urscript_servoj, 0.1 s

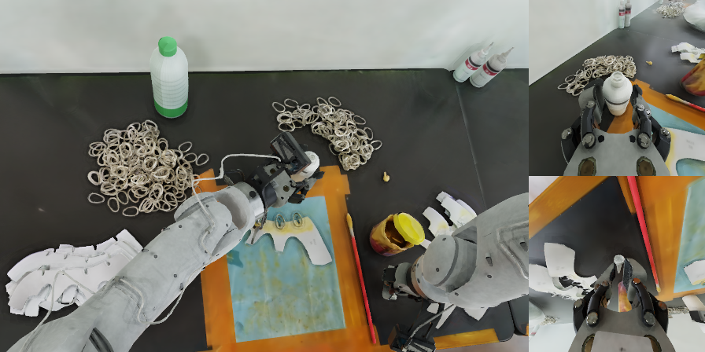R joints 29 -84 -78 -121 -67 -11 16, 241 -189 20, 0 0 -100, 35 94 0, 14. L joints 57 -70 -30 -67 61 -12 12, 472 -33 57, 56 -80 -23, -82 -57 0, 44. Camera 149 193 885, 33 -16 -93, -4 -99 15
servoj([0.5134, -1.4626, -1.3608, -2.1123, -1.1666, -0.1864, 0.2873]) # right
rq_move(226) # right
servoj([0.9936, -1.2192, -0.5251, -1.1687, 1.0719, -0.2172, 0.2109]) # left
rq_move(162) # left

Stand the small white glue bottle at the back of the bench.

servoj([0.5367, -1.5098, -1.3322, -2.1315, -1.2098, -0.2096, 0.2732]) # right
rq_move(255) # right
servoj([0.9939, -1.2184, -0.5252, -1.1653, 1.0722, -0.2195, 0.2146]) # left
rq_move(208) # left
